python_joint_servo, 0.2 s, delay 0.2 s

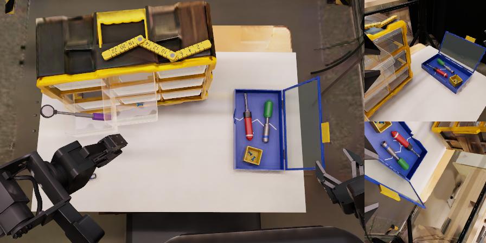R joints 49 -93 33 -128 -34 -19 -51, 208 -307 217, 79 16 -59, 40 -87 30, 59. L joints -119 132 -144 -152 -35 -22 -43, 231 176 368, 45 -60 -66, -47 47 -75, 21. Camera 164 49 975, 18 0 -98, -1 -100 0
right.servo_j([0.856, -1.620, 0.577, -2.227, -0.592, -0.334, -0.895])
right.gripper.move(0.059)
left.servo_j([-2.073, 2.310, -2.507, -2.646, -0.607, -0.392, -0.742])
left.gripper.move(0.021)

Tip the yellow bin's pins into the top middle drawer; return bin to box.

right.servo_j([0.827, -1.577, 0.450, -2.472, -0.379, 0.448, -0.817])
right.gripper.move(0.060)
left.servo_j([-2.005, 2.892, -2.774, -2.441, -1.295, -0.545, -0.012])
left.gripper.move(0.022)
